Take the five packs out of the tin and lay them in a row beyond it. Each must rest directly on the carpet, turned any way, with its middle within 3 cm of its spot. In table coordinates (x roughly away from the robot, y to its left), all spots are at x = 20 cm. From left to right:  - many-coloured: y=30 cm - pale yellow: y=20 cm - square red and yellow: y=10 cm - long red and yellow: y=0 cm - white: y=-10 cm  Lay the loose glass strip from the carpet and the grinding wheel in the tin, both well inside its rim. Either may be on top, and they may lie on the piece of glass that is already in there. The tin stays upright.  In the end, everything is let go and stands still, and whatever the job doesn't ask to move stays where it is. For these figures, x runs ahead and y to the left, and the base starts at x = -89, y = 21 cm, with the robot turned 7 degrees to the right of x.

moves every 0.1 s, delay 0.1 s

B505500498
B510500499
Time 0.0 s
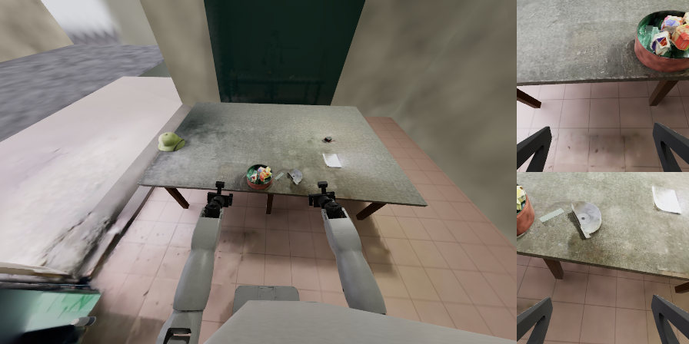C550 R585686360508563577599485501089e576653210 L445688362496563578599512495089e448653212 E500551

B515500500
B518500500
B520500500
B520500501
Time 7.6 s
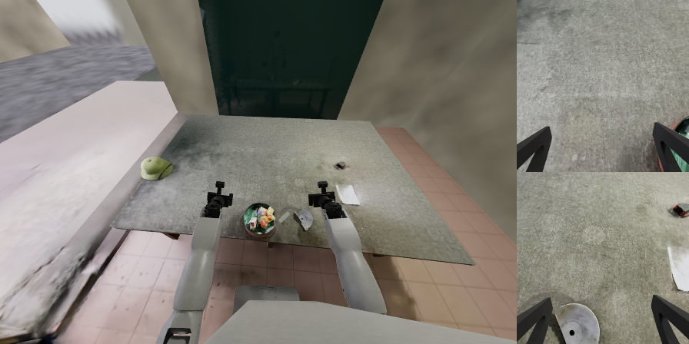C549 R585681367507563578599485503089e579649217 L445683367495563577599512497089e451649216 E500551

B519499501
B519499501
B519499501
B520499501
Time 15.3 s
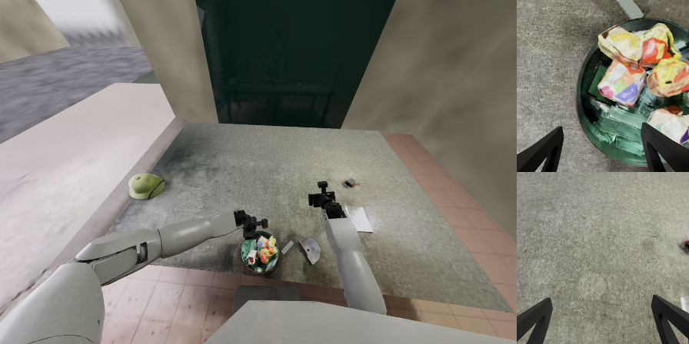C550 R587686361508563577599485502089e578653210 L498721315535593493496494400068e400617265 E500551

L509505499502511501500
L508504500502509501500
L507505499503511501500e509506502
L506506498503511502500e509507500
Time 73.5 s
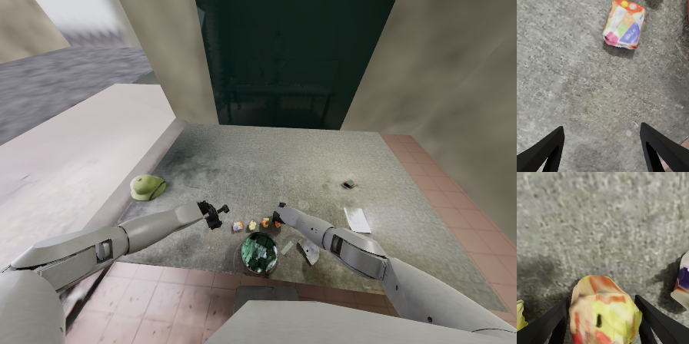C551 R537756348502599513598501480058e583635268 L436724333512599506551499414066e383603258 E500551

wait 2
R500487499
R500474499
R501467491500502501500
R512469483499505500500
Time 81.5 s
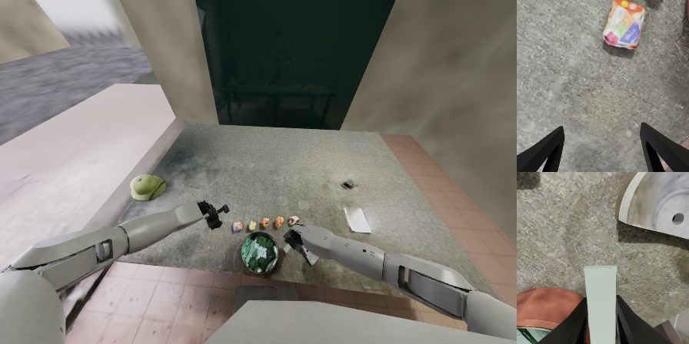C551 R549738306503600503567500426024e623631248 L436724333512599506551499414066e383603258 E500551

R498498501
R498498500
R499499501
R500499500
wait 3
R490499498500493500490
R479498497500486500490
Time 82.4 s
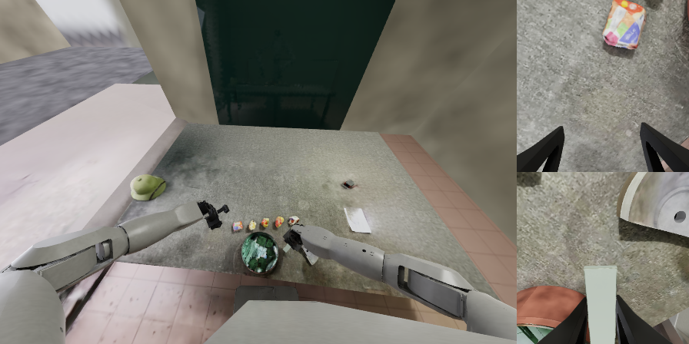C551 R548738305503600502569500428024e622631250 L436724333512599506551499414066e383603258 E500551

R468497496500482500490
R463494501501482501490
R464493505501482501490
R467495501501482500490
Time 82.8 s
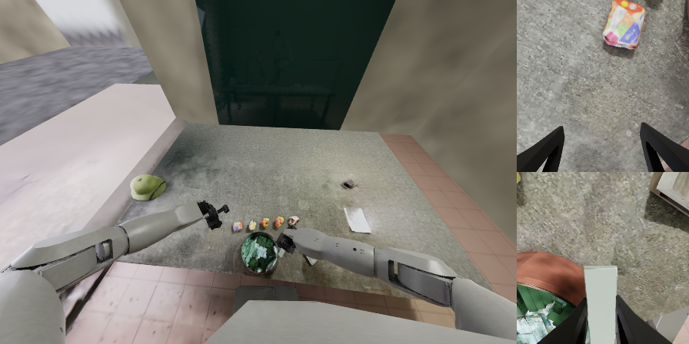C551 R535738302501600502586500448024e617630256 L436724333512599506551499414066e383603258 E500551

R470496501501481500490
R470497501501481500490
R472498500501481500490
R472498499501481500490
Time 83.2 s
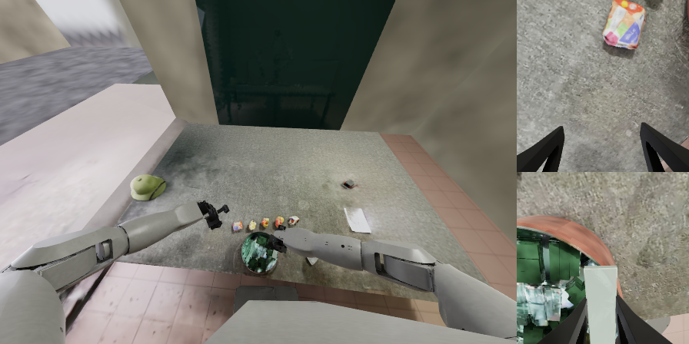C551 R524738300501600503596500474024e610630262 L436724333512599506551499414066e383603258 E500551

R473497499500482500490
R474498500500482500490e481506502
R474498501501481500490e481507500
R474501496500482500490
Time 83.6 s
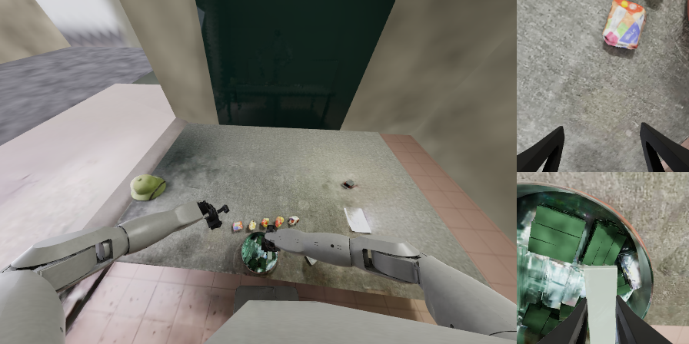C551 R514736302500600505600500500024e603631266 L436724333512599506551499414066e383603258 E500551

R477503492499482500490
R478502497500481500490
R480506502501487500490e480507498
R481512505502493500490e478512491
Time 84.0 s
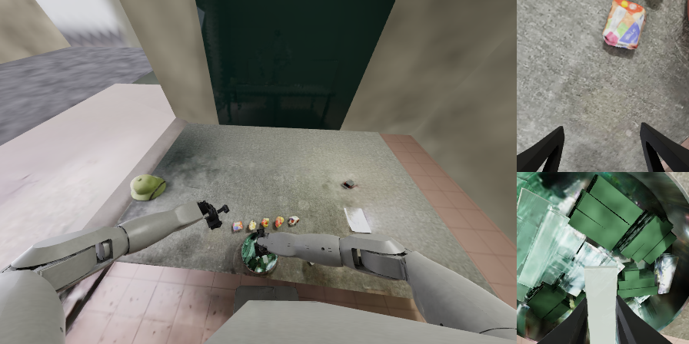C551 R505739298499600503597500525024e596633267 L436724333512599506551499414066e383603258 E500551

R487518500
R495523489
R500518493
R502513500e493509487
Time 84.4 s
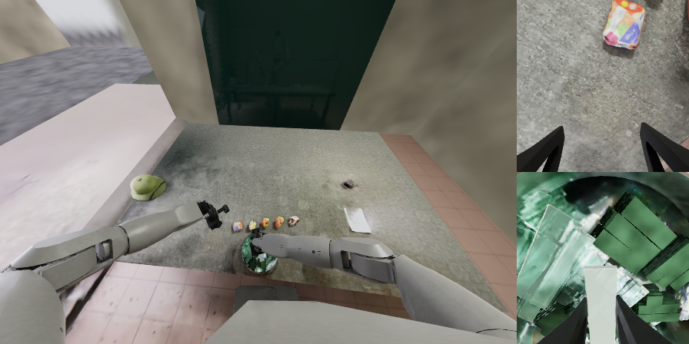C551 R501746297498600503596501527024e590636265 L436724333512599506551499414066e383603258 E500551

R501506502500500500526e496507488
R501503499500501500526
R502503493499500499523
R501501497499500500506
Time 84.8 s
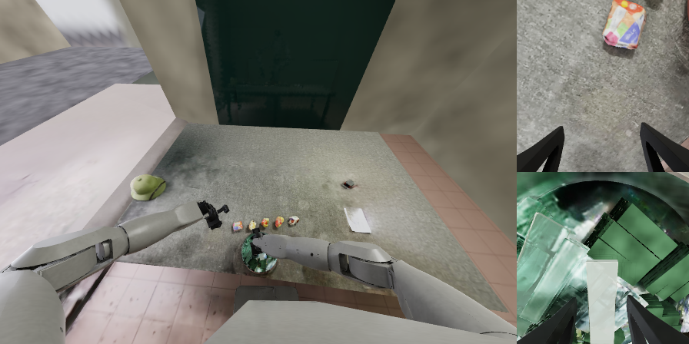C551 R501748299498600504596501527048e589638262 L436724333512599506551499414066e383603258 E500551

hold
hold
hold
R501486500
R502471500
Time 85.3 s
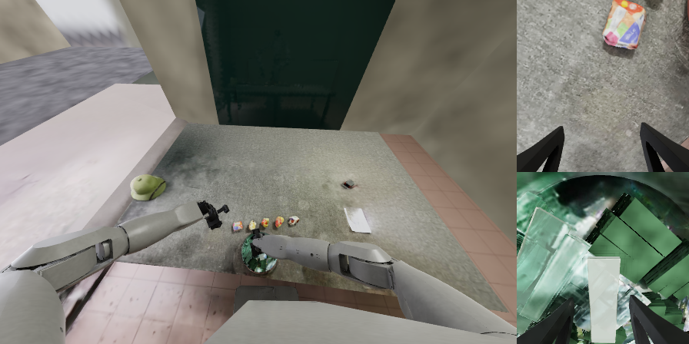C551 R501747298498600503596501527049e591637262 L436724333512599506551499414066e383603258 E500551

R515471503501498500511
R530477511502496500511
R537484514502497499506
R540491514502497499514e533489497
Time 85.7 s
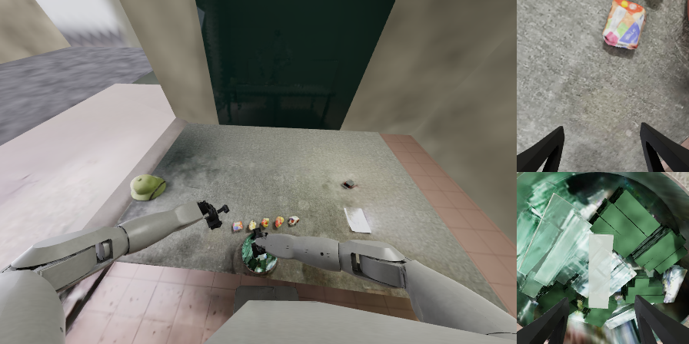C551 R508737299497600504595501531059e600635263 L436724333512599506551499414066e383603258 E500551

R538495512502495500514e531490495
R538497508501495501508
R526499504
R529499506501497499518
